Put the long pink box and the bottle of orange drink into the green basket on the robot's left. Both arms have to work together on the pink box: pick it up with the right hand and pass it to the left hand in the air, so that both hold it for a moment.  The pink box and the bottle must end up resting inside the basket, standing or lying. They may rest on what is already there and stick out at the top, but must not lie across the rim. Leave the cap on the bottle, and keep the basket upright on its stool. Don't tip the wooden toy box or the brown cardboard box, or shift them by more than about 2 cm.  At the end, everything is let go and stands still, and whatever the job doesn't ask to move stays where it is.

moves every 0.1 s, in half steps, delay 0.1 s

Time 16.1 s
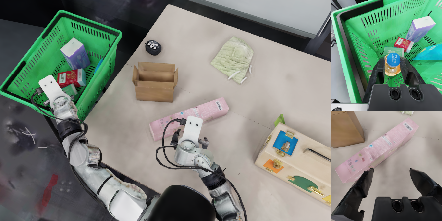C564 R522747349520574564596499470079e543723288 L403739384453563562580500560027e444704316

L495474507506500506490
L496472509506500506490
L497472511507502505490
L496474509507502505490
L495476507506502506490
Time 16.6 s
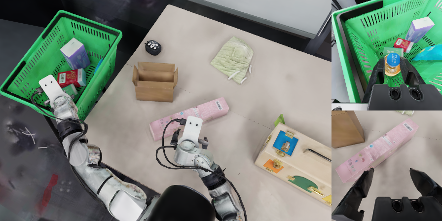C564 R522747349520574564596499471079e543723288 L403739384453563561580500561027e444704316

L496472509507502505490
L497472511507502505490
L497472511507502505490
L497472511507500505490
L496472509507500505490
L496472509507502505490
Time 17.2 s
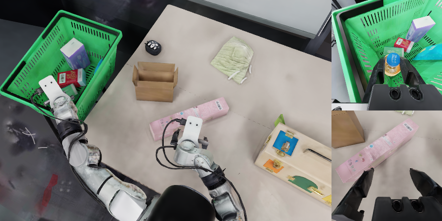C564 R522747349520574564596499471079e543723288 L403739384453563561580501561027e444704316

L496472509507502505490
L497472511507502505490
L497472511507502505490
L499476514506500506490
L504480519506500506490
L504484519506500506490
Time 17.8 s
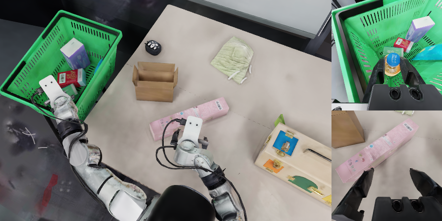C564 R522747349520574564596499471079e543723288 L404739384453563562579499561027e445704316

L500488516505498509490
L496482514505498509490
L495478512505500509490
L490474506505500509490
L492476507504502507490
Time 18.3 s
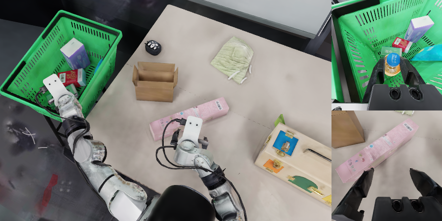C564 R522747349520574564596499471079e543723288 L405741386452563561579500562027e447704319

L494474510506502506514
L494474510506502506514
L492476507505502509512
L494486501501502506500
L498484504
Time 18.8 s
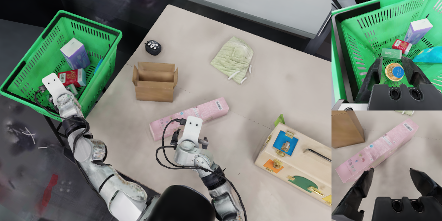C564 R522747349520574564596499471079e543723288 L404739387451562562579500562039e448703319

L501484506
L501484506
L501486506
L498486504
R509500495 L498478504
